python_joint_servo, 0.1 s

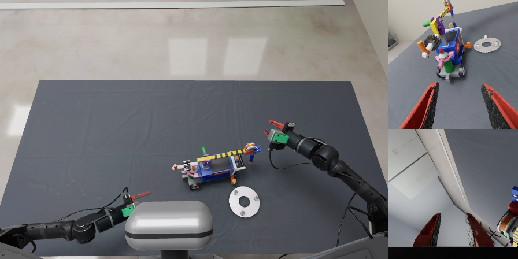R joints 40 101 -63 -4 -25 -48, 513 -350 315, 72 55 -42, -64 29 -71, 39. L joints -2 111 -23 94 31 -39, 267 113 216, 43 -84 -33, -89 -35 -29, 49. Camera 65 -30 1208, 45 -3 -89, -3 -100 2
right.servo_j([0.701, 1.766, -1.097, -0.073, -0.429, -0.839])
right.gripper.move(0.039)
left.servo_j([-0.033, 1.943, -0.400, 1.634, 0.534, -0.686])
left.gripper.move(0.049)

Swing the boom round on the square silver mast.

right.servo_j([0.844, 1.835, -1.150, 0.091, -0.640, -0.748])
right.gripper.move(0.040)
left.gripper.move(0.050)
